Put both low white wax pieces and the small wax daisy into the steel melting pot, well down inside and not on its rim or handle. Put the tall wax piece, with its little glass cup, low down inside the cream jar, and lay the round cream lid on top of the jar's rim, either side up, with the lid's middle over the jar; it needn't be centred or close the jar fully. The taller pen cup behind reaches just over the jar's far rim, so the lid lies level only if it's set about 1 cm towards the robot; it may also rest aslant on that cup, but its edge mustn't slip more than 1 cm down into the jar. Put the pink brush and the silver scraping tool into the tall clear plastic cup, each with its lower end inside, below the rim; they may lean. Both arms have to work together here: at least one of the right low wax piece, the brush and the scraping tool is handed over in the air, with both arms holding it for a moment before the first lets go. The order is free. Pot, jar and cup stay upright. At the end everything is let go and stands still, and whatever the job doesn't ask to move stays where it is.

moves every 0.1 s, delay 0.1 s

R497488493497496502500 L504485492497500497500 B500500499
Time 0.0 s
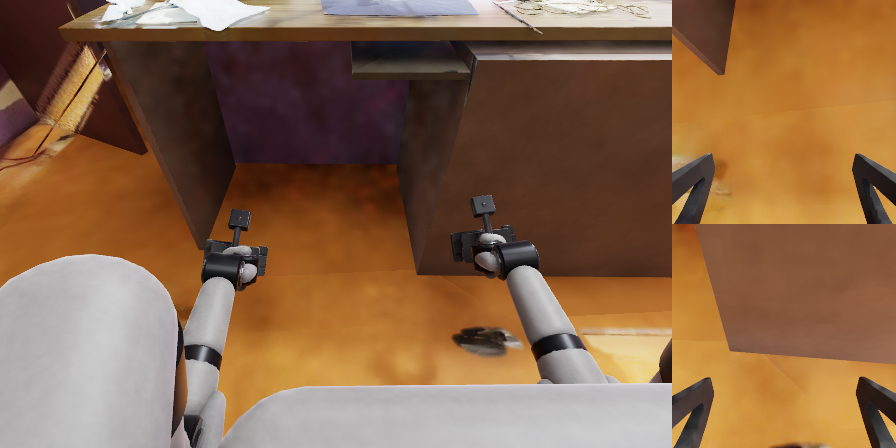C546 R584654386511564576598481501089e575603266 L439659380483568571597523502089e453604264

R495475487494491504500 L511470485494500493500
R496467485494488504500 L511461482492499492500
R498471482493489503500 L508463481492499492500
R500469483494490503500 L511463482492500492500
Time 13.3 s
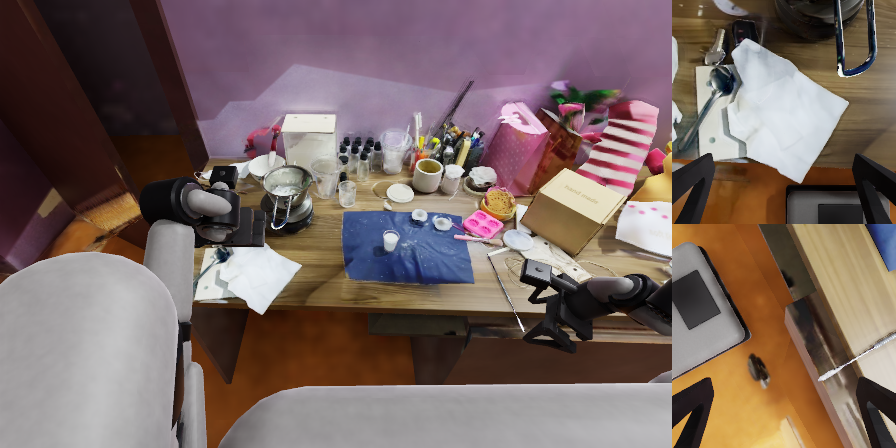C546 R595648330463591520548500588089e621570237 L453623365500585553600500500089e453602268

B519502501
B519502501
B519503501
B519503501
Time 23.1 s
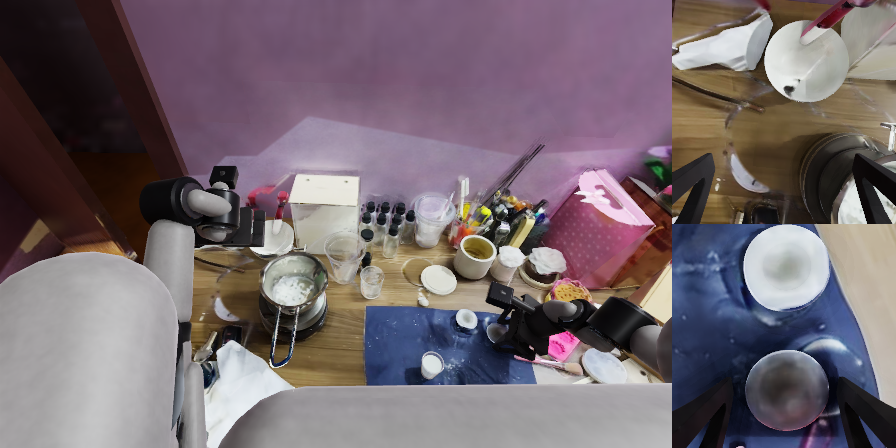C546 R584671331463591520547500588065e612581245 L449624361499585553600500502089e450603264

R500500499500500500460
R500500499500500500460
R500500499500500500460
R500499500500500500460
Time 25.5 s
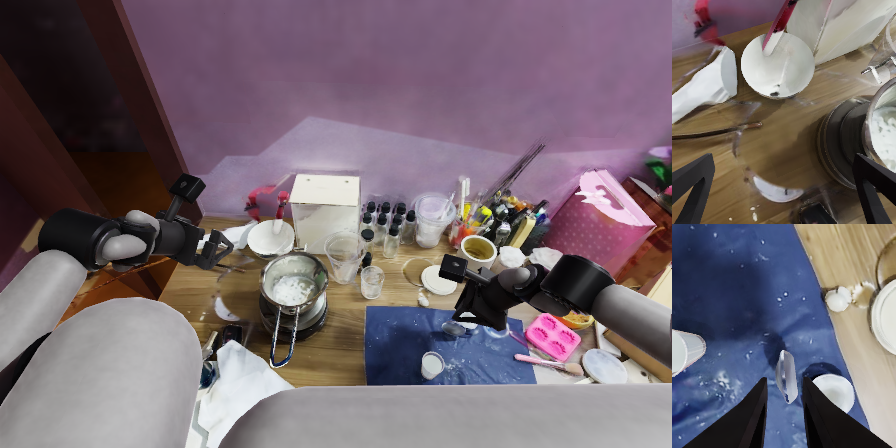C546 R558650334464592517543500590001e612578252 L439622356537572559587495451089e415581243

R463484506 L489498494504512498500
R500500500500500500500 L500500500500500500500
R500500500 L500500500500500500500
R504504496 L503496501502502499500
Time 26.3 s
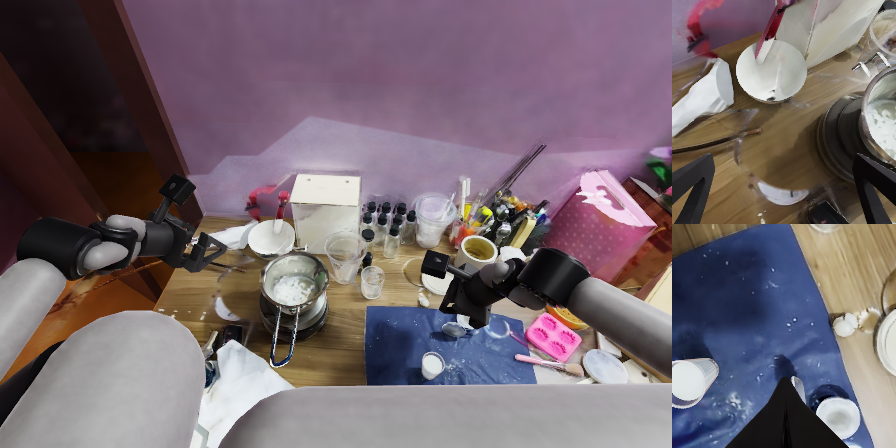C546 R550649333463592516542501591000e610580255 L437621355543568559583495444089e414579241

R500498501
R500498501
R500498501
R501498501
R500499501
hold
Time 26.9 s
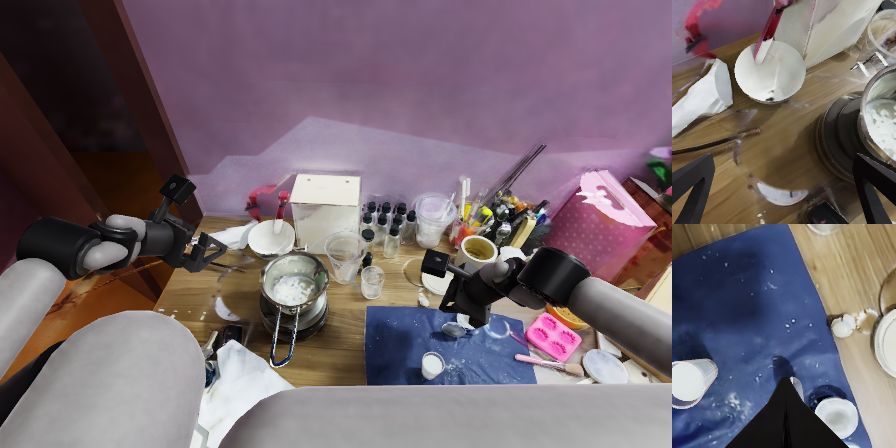C546 R550649333463592516542501591000e610580255 L437621355544568558583495444089e414578241

hold
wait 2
R512505499499494499540
R521509499499489498540
R527511499499488496534
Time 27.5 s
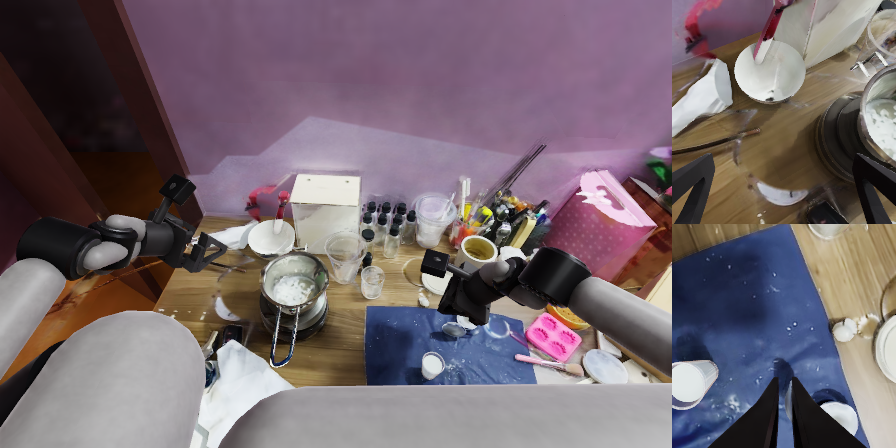C546 R552650333462591513536502593028e611578255 L437621355544568558583495444089e414578241

R518506500500493497513
R512503500500494498500
R512504499500494498500
R516505500500494498500e505486504
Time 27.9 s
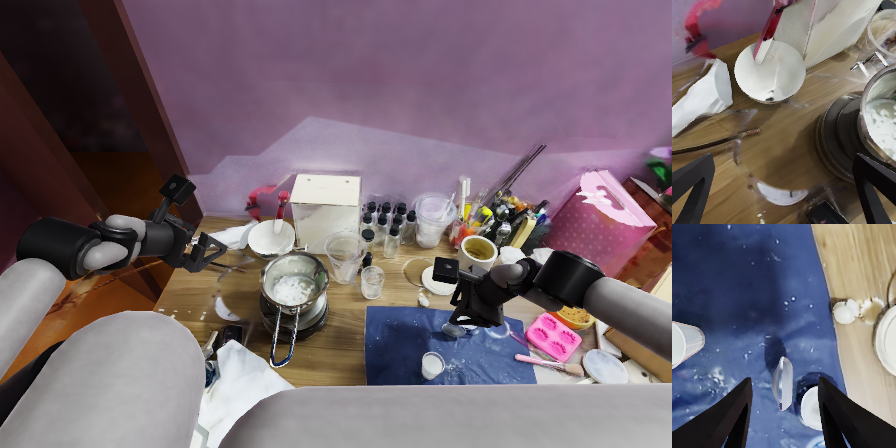C546 R558653333464593510528501596041e613574256 L437621355544568558583495444089e414578241

R512504499499495498500e505487504
R511503500499496498500
R507502499500495499500
R509504497499495499500
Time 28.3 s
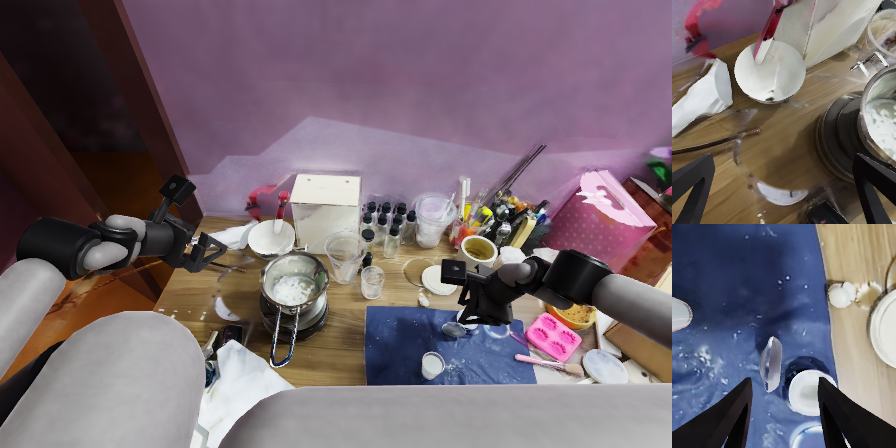C546 R561654334464593508522500597041e614572257 L437621355544568558583495444089e414578241

R510504497499496499500
R507503498499497499500
R504501499
R503500499
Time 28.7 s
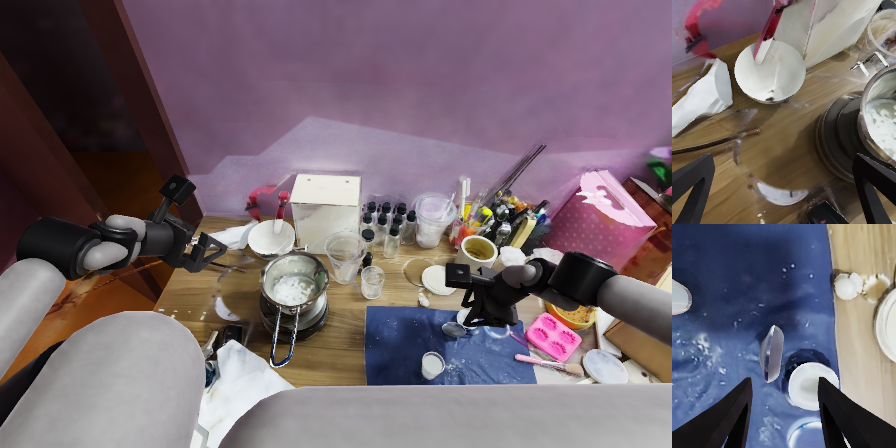C546 R564655334465593507519500598041e615571257 L437621355544568558583495444089e414578241

hold
hold
hold
hold
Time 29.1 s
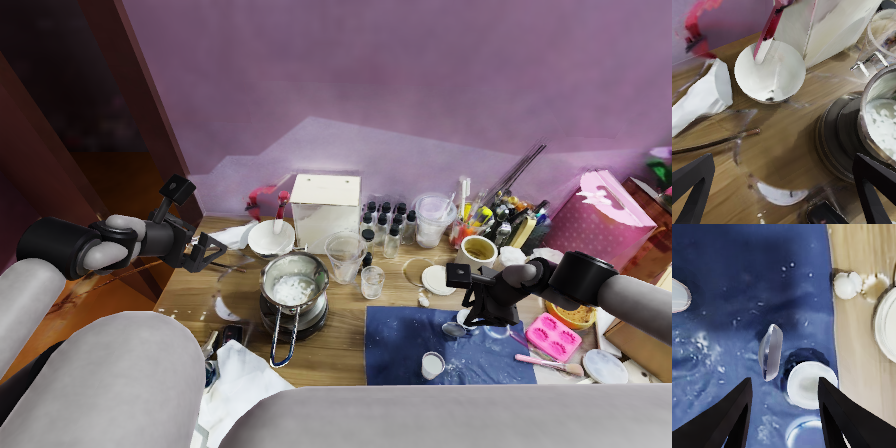C546 R564655334465593506519500598041e615571257 L437621355544568558583495444089e414578241

hold
hold
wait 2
R497509496500505500500
R495517493500509499500
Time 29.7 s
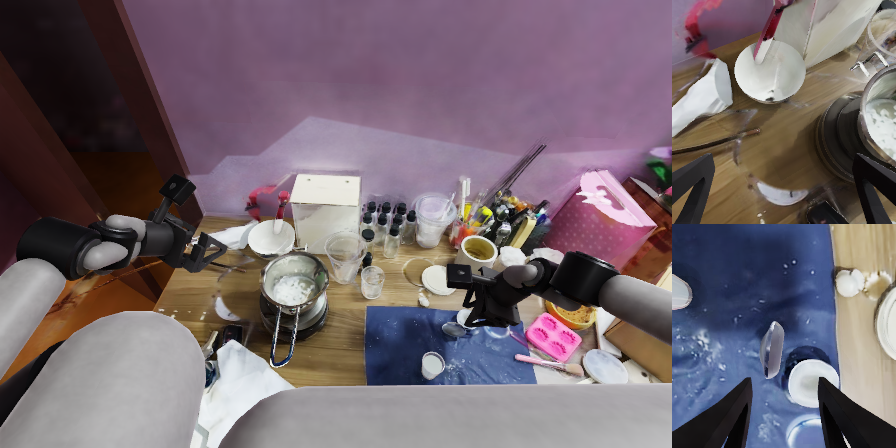C546 R564655334466594507519500598041e615571257 L437621355544568558583495444089e414578241

R494517494500509499500
R489517493499505501500
R493513500501503501500
R495511502
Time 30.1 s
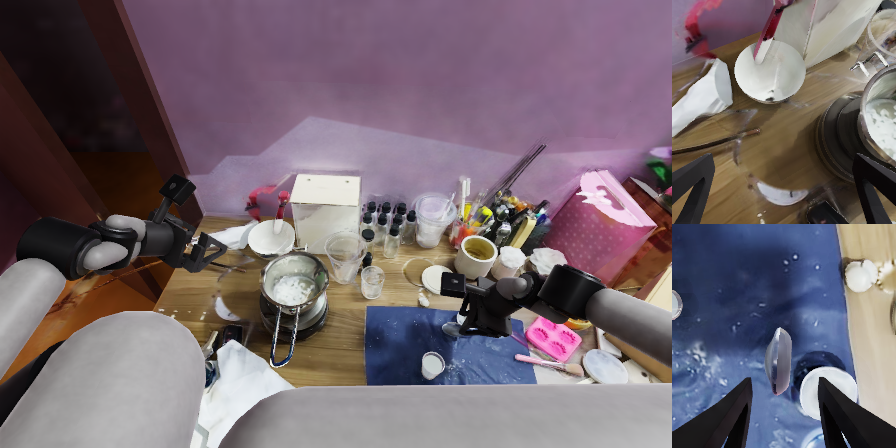C546 R563661332467594510527499596041e613575256 L437621355544568558583495444089e414578241

R495508499
R494506499
R495506501
R495508501
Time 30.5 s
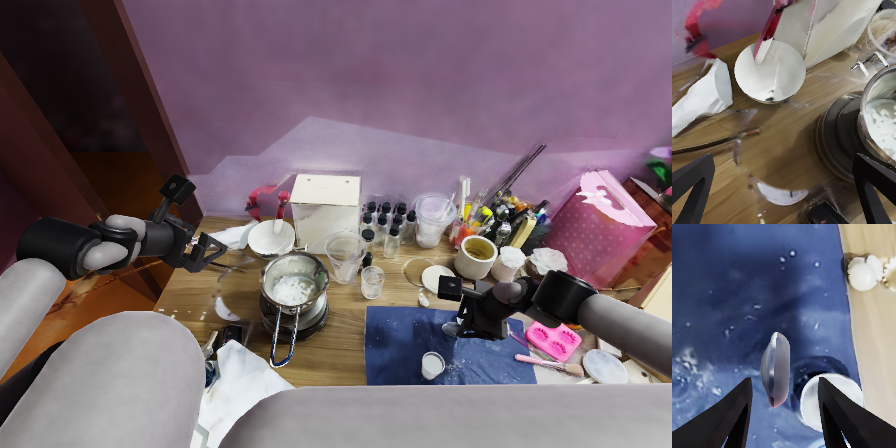C546 R562664332468594510528499596041e611577256 L437621355544568558583495444089e414578241

R494507501
R494506502
R494504502
R495502501
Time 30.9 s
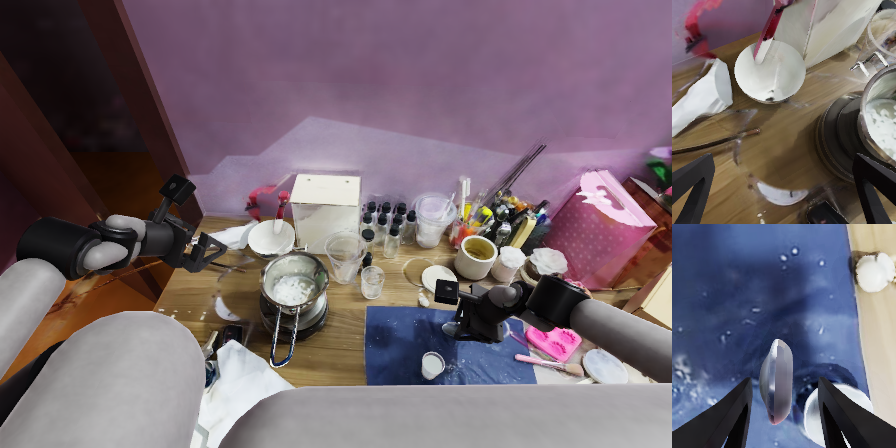C546 R561667332468594510528500596041e610579256 L437621355544568558583495444089e414578241

R497500501
R497500501
R497499501
R497499501
R498499500
R498499500
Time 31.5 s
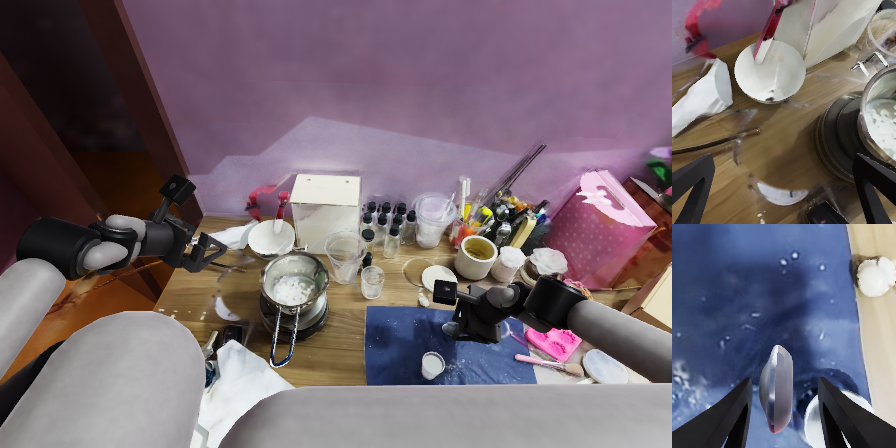C546 R561667332467594510528499596041e610580256 L437621355544568558583495444089e414578241

hold
hold
R500499500499500500460
R500500500499500500460
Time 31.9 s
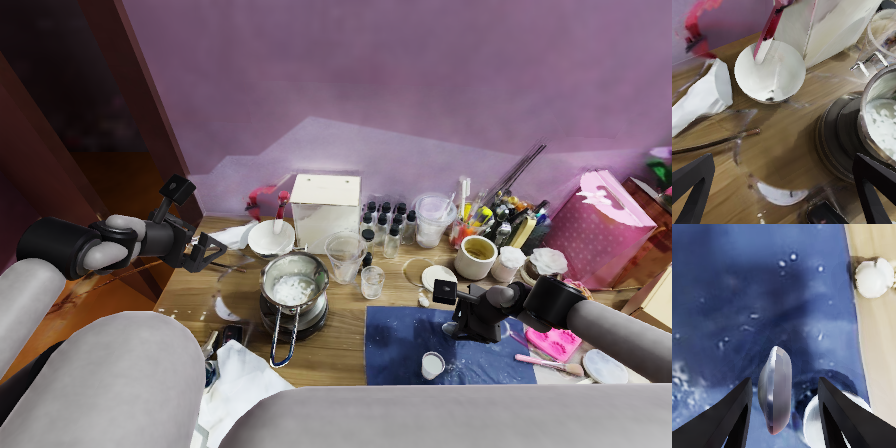C546 R561667333467594511528499596027e609580256 L437621355544568558583495444089e414578241

R499499500500500500473
R501500499500500500484
R501499500500500500484
R501499500500500500484
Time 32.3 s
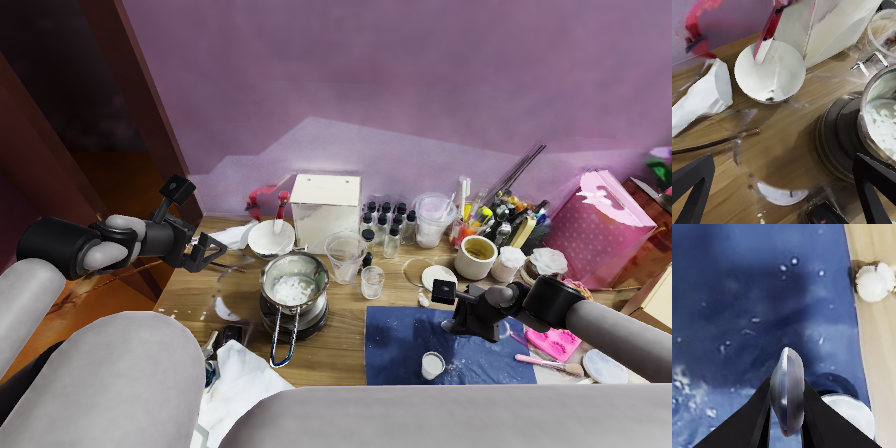C546 R560667333467594511528499596016e610580256 L437621355544568558583495444089e414578241

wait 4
R500491500 L494498496503507499500
R500483500 L489497493505515498500
R495472501 L484499491505516498500
R491467503 L488500491504514498500
R488468503 L490499493503511498500
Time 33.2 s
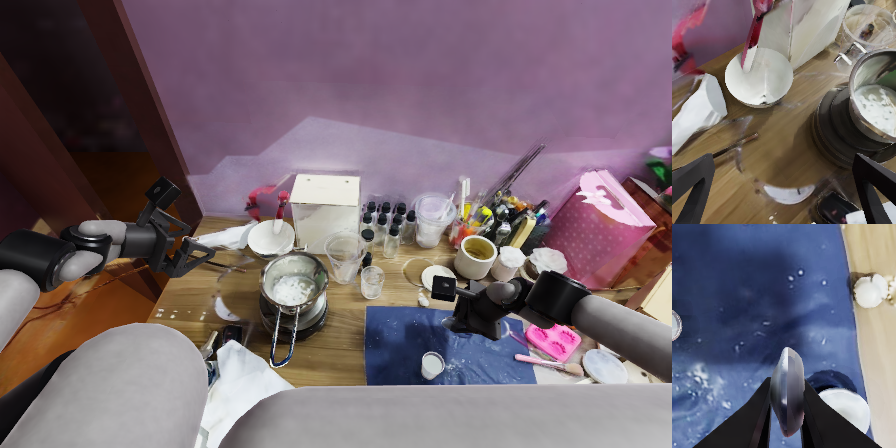C546 R557660331466594510528500596016e611577256 L433620353558562553569497428089e412576239

R480472506500501500490 L490498494503511499500
R474478505 L490497494504512499500
R464480505 L490498494504512498500
R474484506 L495500496502507498500
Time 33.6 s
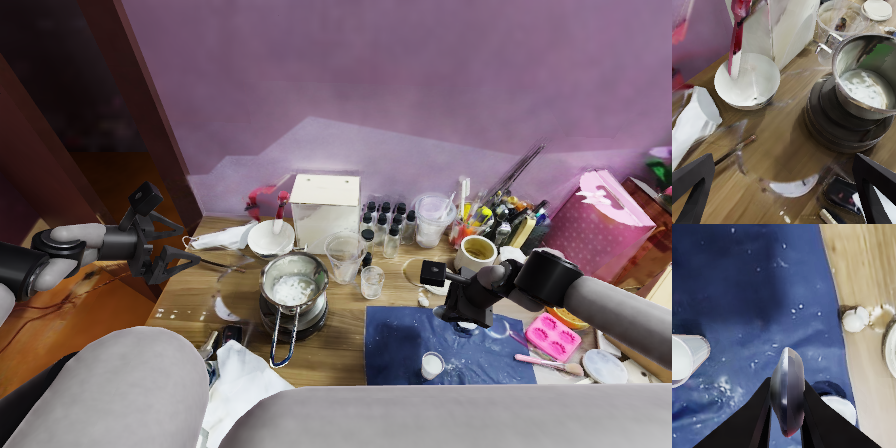C546 R549652332467594509529501596016e610577260 L429620350568558546556499417089e412575239

R477483508 L498498500
R473482506e491499518 L501497501
R463478507501500501490e487500522 L502498501
R476482510 L502499500
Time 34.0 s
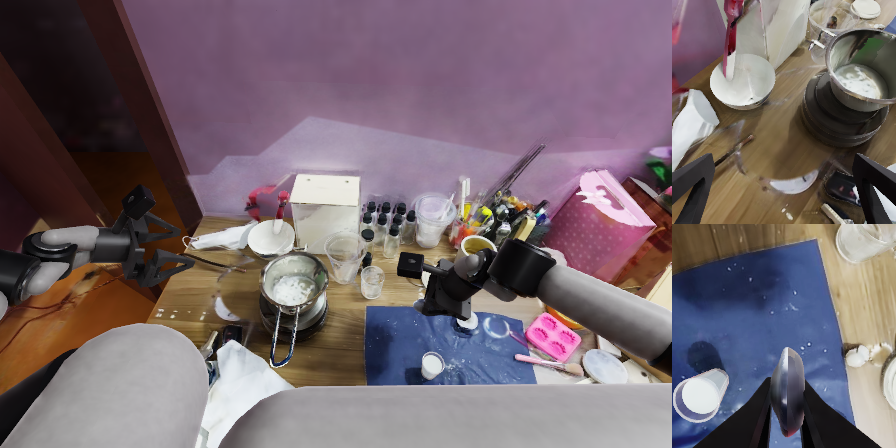C546 R538646334467594509529501596016e606578265 L428620350568557545555499417089e412575239

R478483509 L502499500
R473483505500501500490
R464479507
R477483509
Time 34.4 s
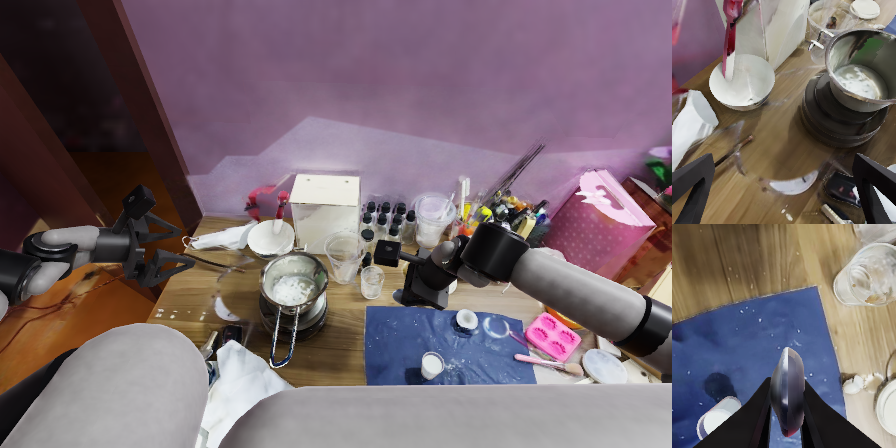C546 R527640336466594510530501595016e601580271 L428620350569557545555499417089e412575239

R478486507501501501490
R475485505
R465481505e478498525
R475483507e485495519
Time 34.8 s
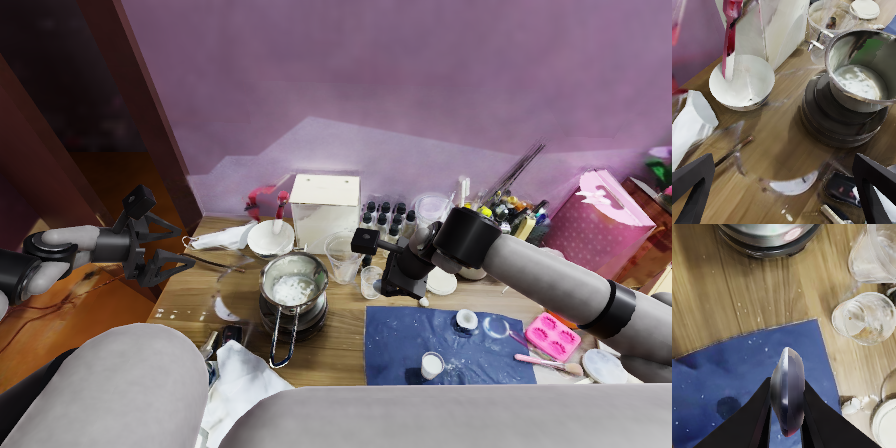C546 R517634337465593510531501595016e595581278 L428620350569557545555499417089e412575240

R477485508
R472488505
R463485505501501500490
R473485506
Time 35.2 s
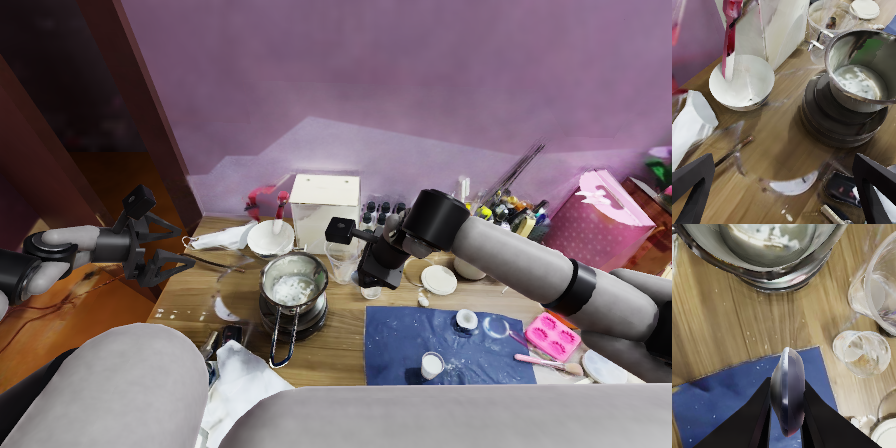C546 R507630338465593510531501595016e587581285 L428620350569557545555499417089e412575240

R475490507
R472494506
R462492506500501501490
R472489505
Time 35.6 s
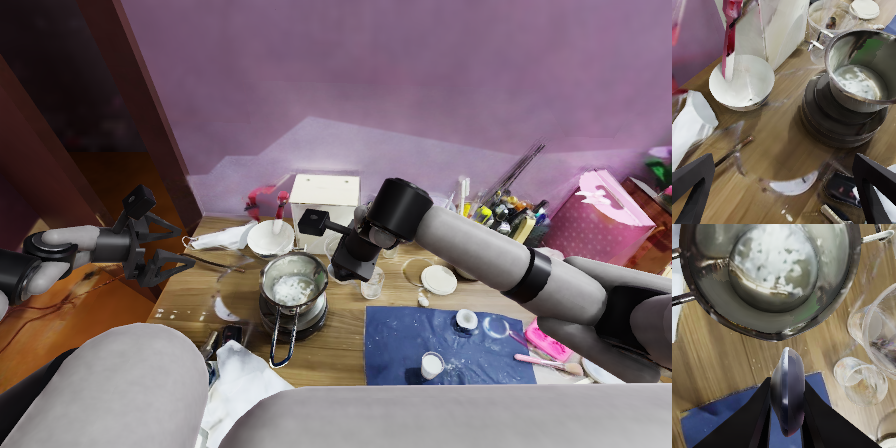C546 R495627340465593510532502595016e577582290 L428620350569557545555499416089e412575240

R475493506e478496512
R473498506e474495512
R466498504
R470494502
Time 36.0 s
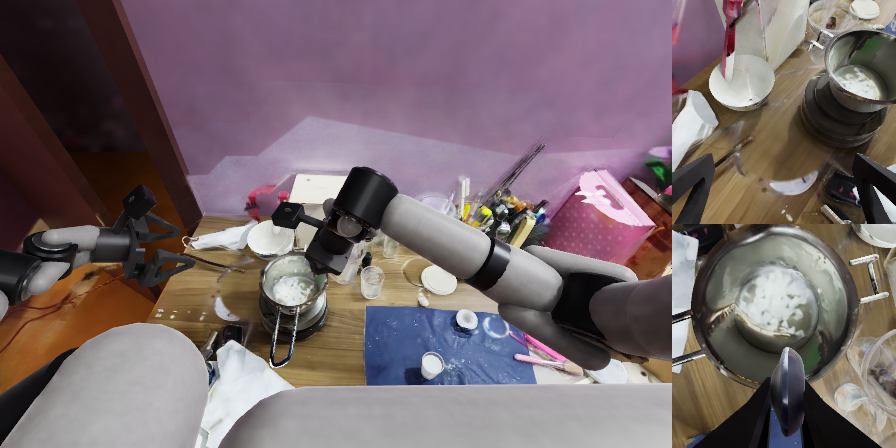C546 R485627342464593511533501594016e567582294 L428620350569557545555499416089e412575240

R479497504
R484501503
R486502503501501500490
R487500502
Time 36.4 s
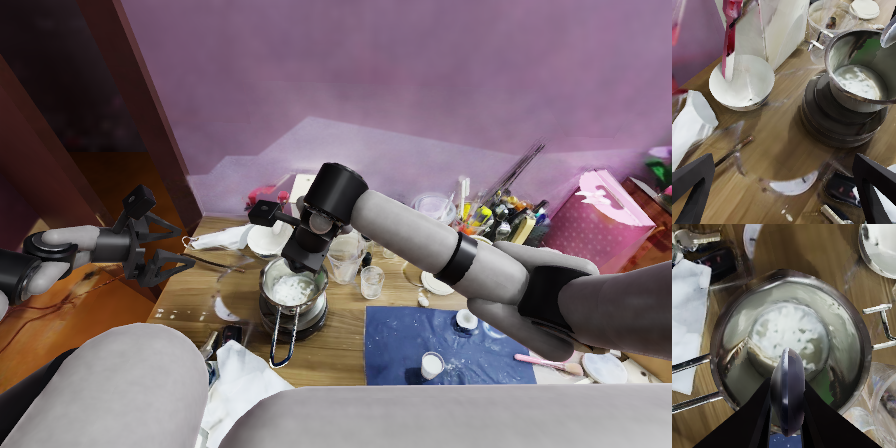C546 R478627344464593512533501594016e560582295 L428620350569557545555499416089e412575240

R489500501
R491502501
R492501501e494495504
R491501501e494494504
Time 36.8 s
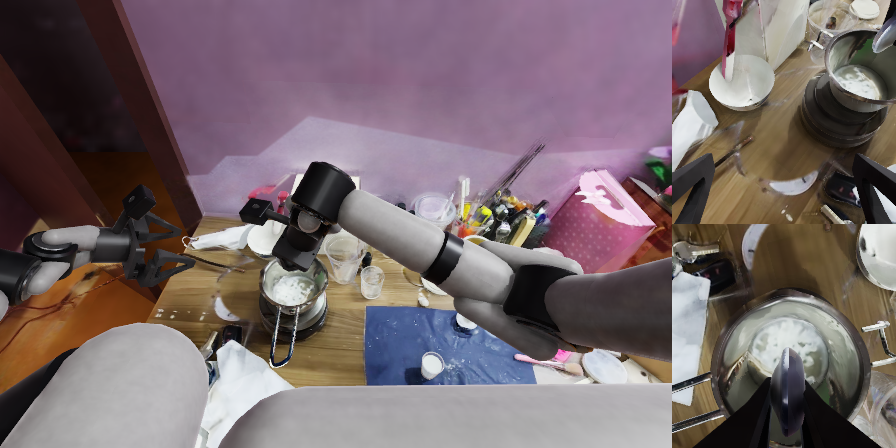C546 R475627344465593513534500594016e557582296 L428620350569557545555499416089e412575240

R491501500
R493497503
R496496501
R498498501
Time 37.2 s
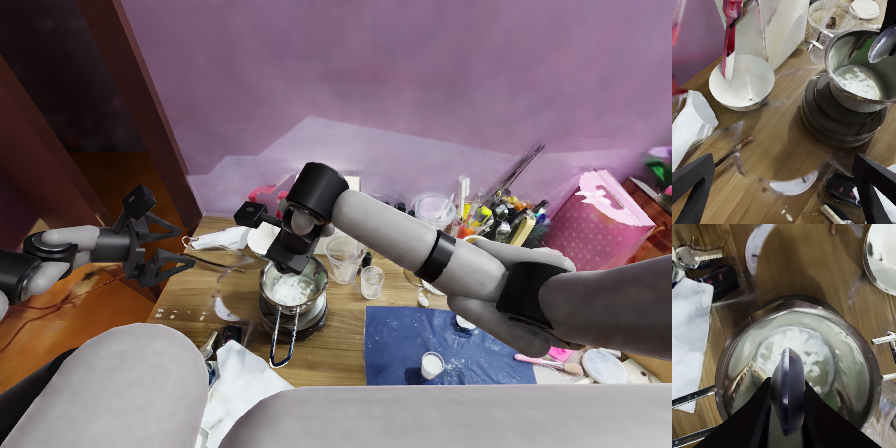C546 R473628344464593511534502594016e555581296 L428620350569557545555499416089e412575240

R499498501
R499498501
R499498501
R499498501
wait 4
R499513505
R499524509
R501521506
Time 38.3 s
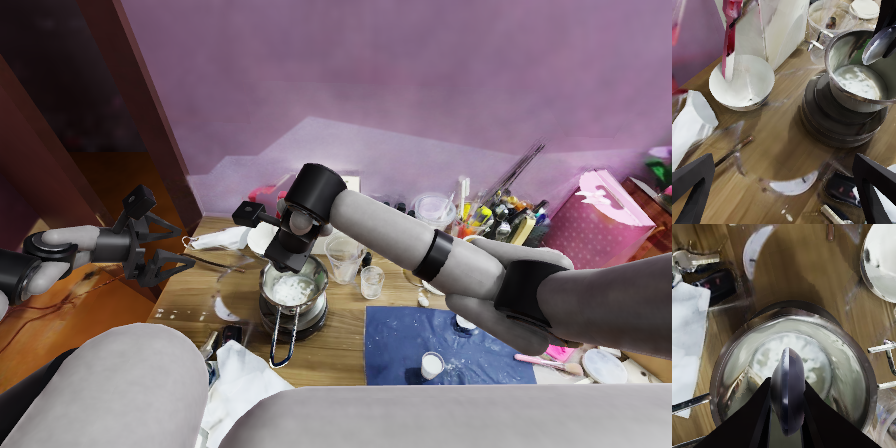C546 R472632347464593513533500594016e554581296 L428620350569557545555499416089e412575240

R501518501
R498517500
R500519499
R501513498
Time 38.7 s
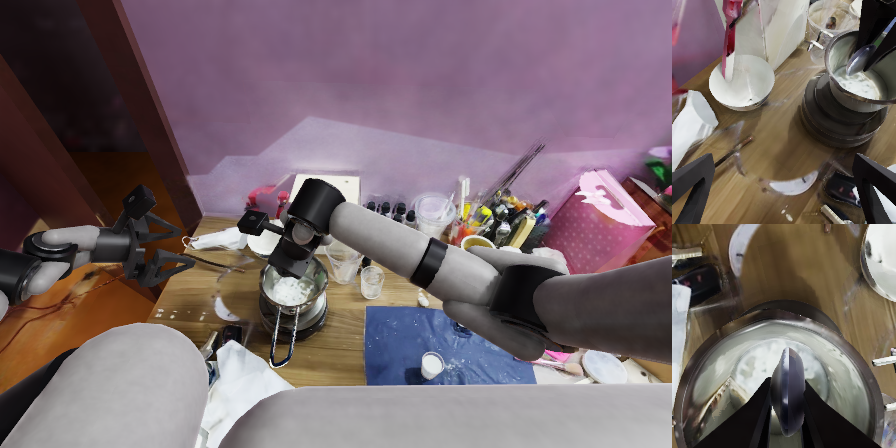C546 R472639347464593513533500594016e554582295 L428620350569557545555499416089e412575240

R500510498
R500509499
R500511498e499499500
R500510499e500498501
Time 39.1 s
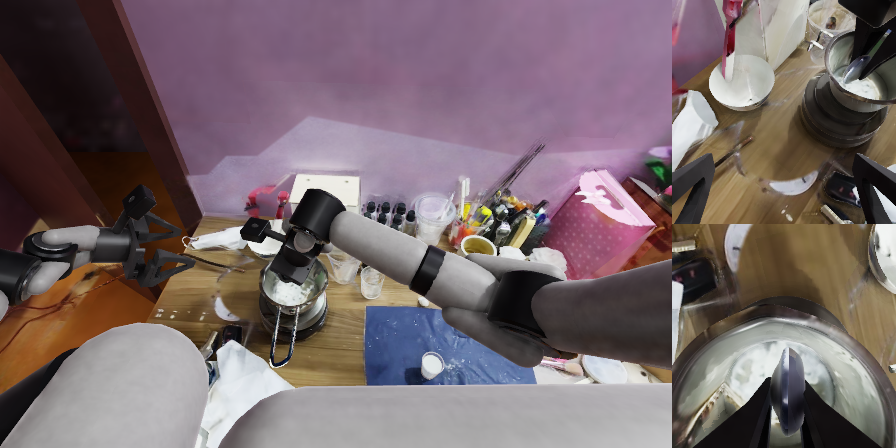C546 R472642348465593514534499594016e553583295 L428620350569557545555499416089e412575240

R500509498
R500506500
R500506499
R500505499
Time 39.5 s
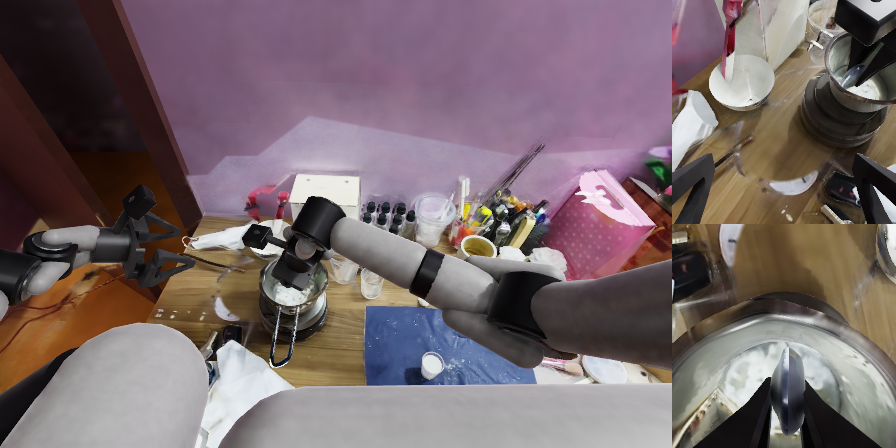C546 R472645347465593513533500594016e553584294 L428620350569557545555499416089e412575240

R500502499
hold
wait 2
R500500499500501500525
R500500499500500500525
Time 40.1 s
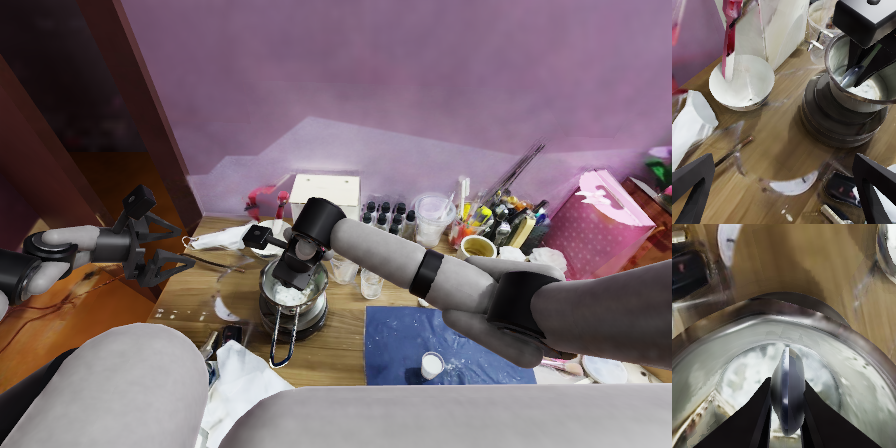C546 R472646348465593513534499594018e553584294 L428620350569557545555499416089e412575240

R500500499500500500521
hold
hold
hold
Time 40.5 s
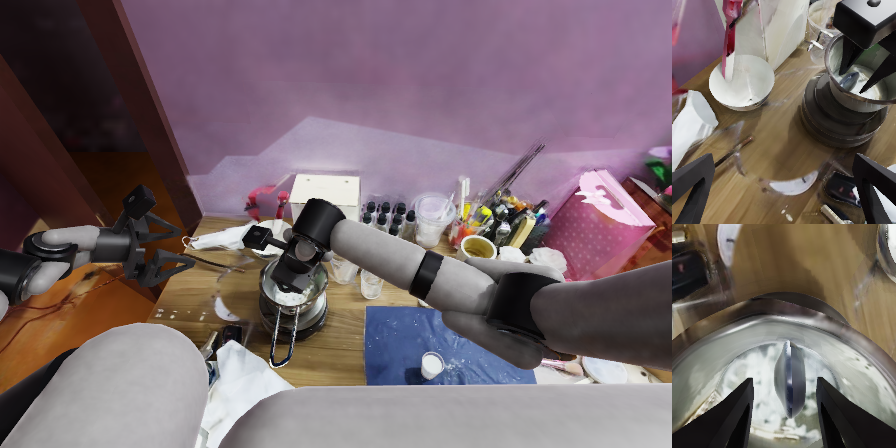C546 R472646347465593513534499594039e553583295 L428620350569557545555499416089e412575240

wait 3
R500485499
R500470499
R499462501
R512466498501500501500
R523472492501501502500
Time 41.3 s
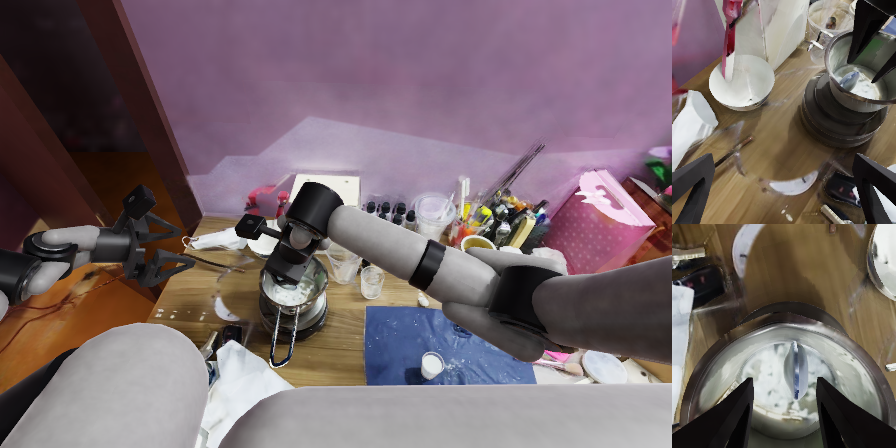C546 R471634345463592514532499595039e556582295 L428620350569557545555499417089e412575239

R528481492
R532491492500501502500
R534496488501501503500
R538500487501501503500
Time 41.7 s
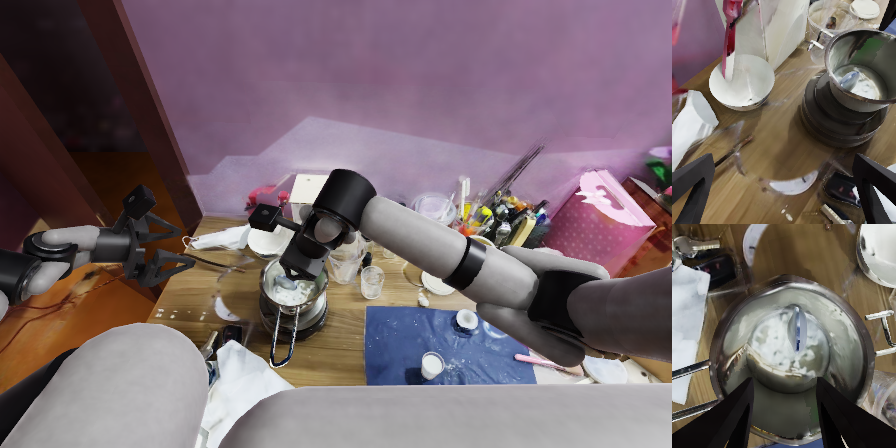C546 R482627341459590515533498595039e568583292 L428620350569557545555499416089e412575240

R537505485500501503500e543499481
R537504486501501504500e544496480
R537504489502502503500
R537508488502501503500
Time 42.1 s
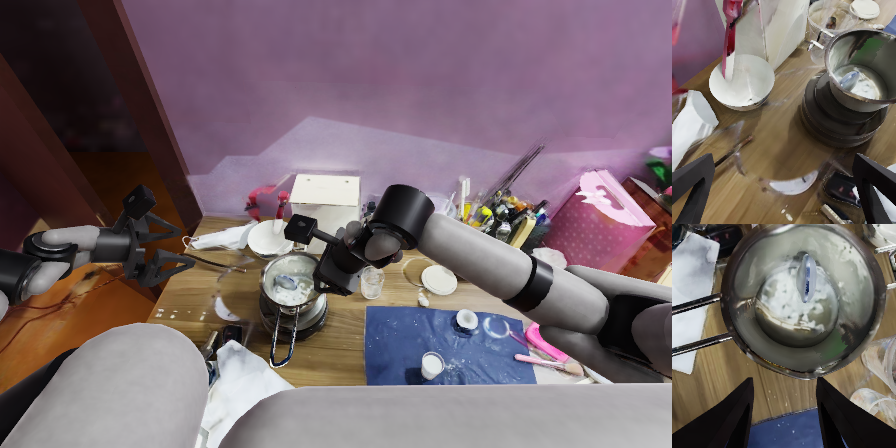C546 R495629335455588517533499594039e584583284 L428620350569557545555499416089e412575240

R535511486501501504500
R535512486501501503500
R534513485501501503500 L515500499498500503500
R533512485501501503500e534480476 L530501499497500506500
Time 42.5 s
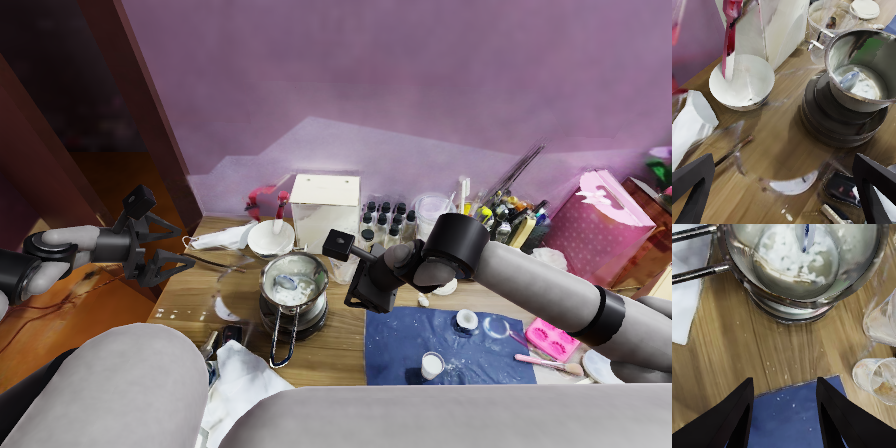C546 R507632330450584518533499594039e597581274 L430619349569558544554499416089e412574240

R535512486501501503500e533474478 L537500499496499508500
R525508492 L519501500497499505500
R523508491501500501500 L520501500497499505500
R524507491502500503500 L526503500496498507500
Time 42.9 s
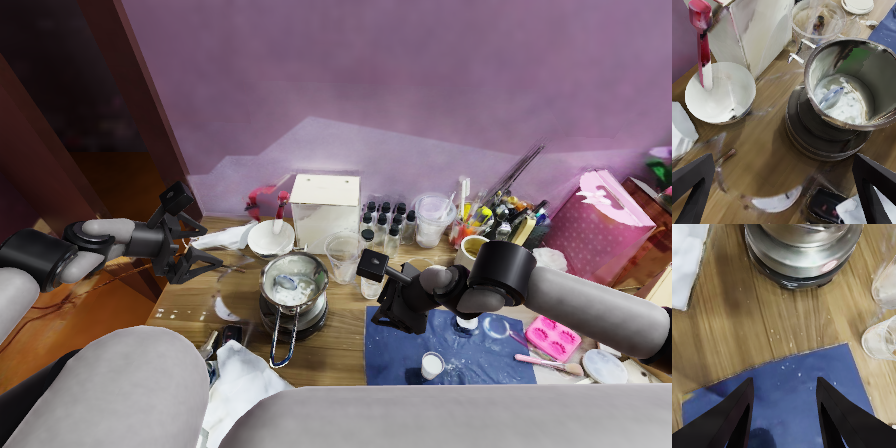C546 R516636325446582519533499594039e608573266 L442620349564565541555499417089e411573240

R534511487501501503500 L538501499496500508500
R524510490e515473492 L521498501499500505500
R523508490500501501500e513470496 L519498502499499506500
R526506491502500503500 L525500502497498507500
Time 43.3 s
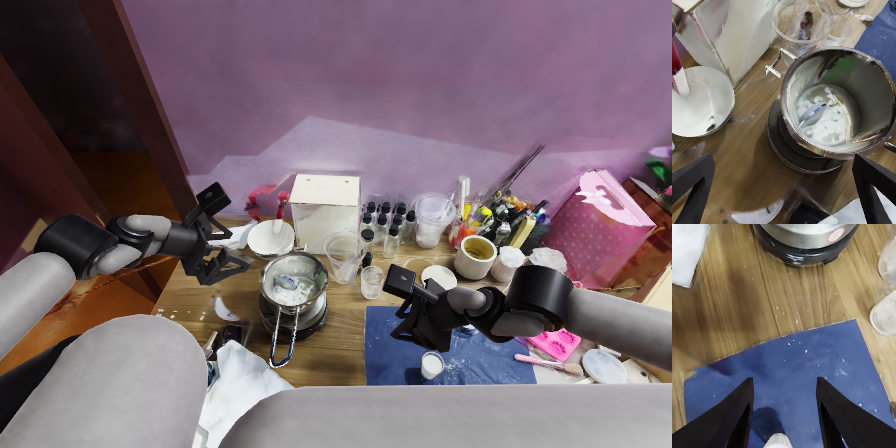C546 R524641319442579519533502594039e614565260 L453622349559571538556499417089e410570245

R538509492503501502500 L537498500496500508500
R527509494 L519493505500499506500
R525511490500501500500 L519491507500499505500
R525508490502500503500e505477496 L527497504498498506500
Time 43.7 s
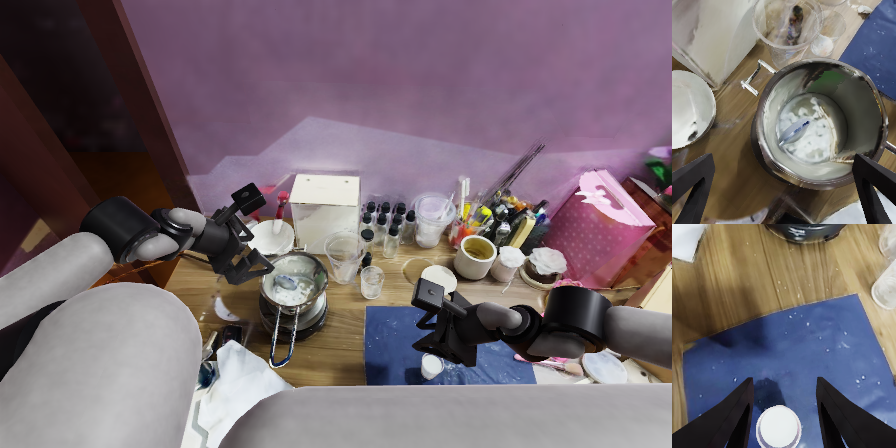C546 R534643316439576521533500595039e618556257 L464622348552578534555499417089e410568252

R533512488501501502500e505474495 L535498501497499506500
R528511491 L523490507501499504500
R519503498502501501500 L517492507501499504500
R516502497 L516496504500498504500e507498517
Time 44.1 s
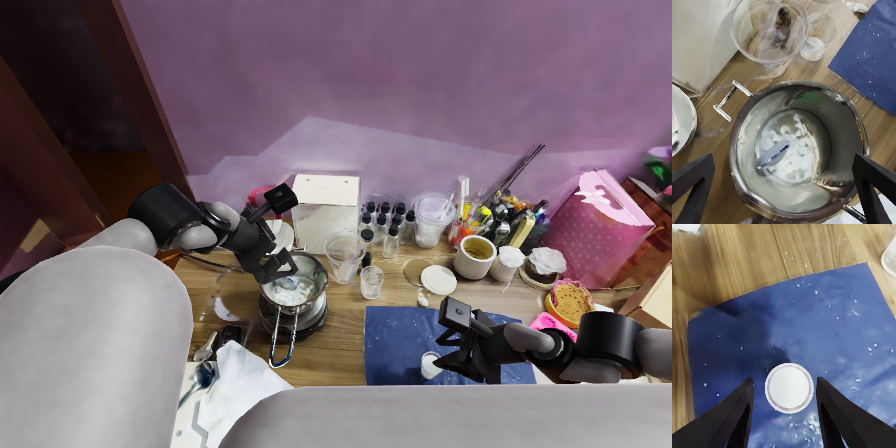C546 R542646312436574522533500595039e620551256 L474623348547583531556500417089e413570259

R520505496501501500500 L519498502499499503500e507498517
R517505496501501500500 L512495505500499503500
R512503498 L508497505500498503500
R511503499 L507499503
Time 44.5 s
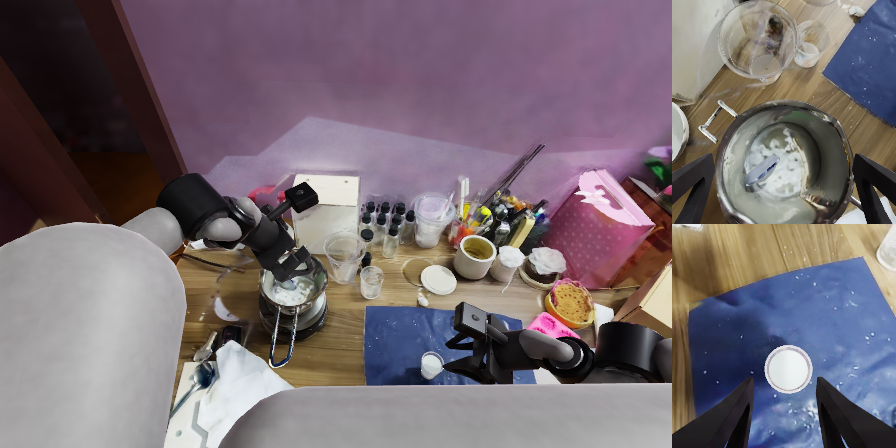C546 R548648309435573522533500594039e620549255 L482622347544585529556500417089e416571264

R510502500501500500500 L506500502499499502500
R510501500 L505500502e503494510
R510502499 L505499503500499502500e503494510
R510502499501500500500 L505498503500499502500
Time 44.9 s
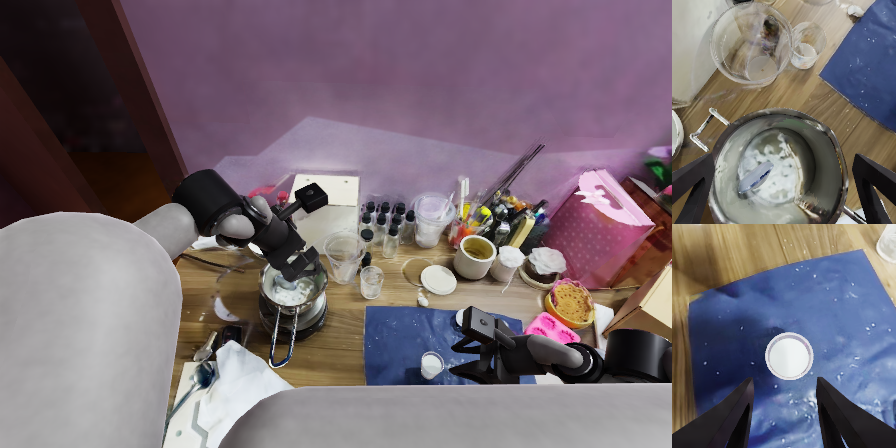C546 R550649308435572523534500594039e620548254 L484623347543586528556499417089e417571267

R507501501 L503498503
R506500502
R503498503 L497500502
R503498503 L497500502
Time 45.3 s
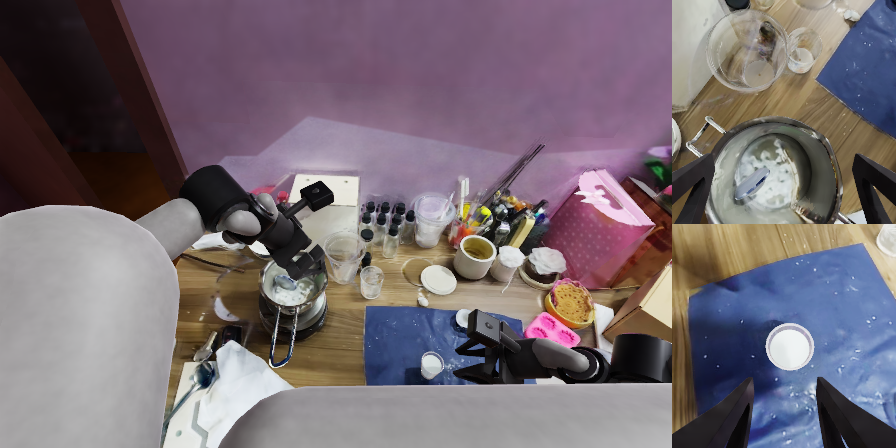C546 R551650308435572523534500594039e620548254 L486622348542586528556499417089e418570268

R503499503 L499500502
R503499503 L499500501
R502499501
hold
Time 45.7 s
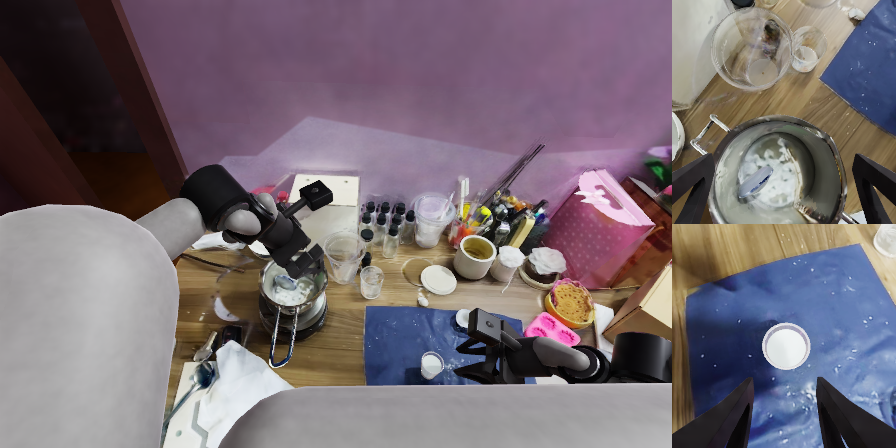C546 R552650308435572524534500594039e620548254 L485622348542586528556500417089e418571268

hold
hold
R492507504500500501521
R485514506500500501521
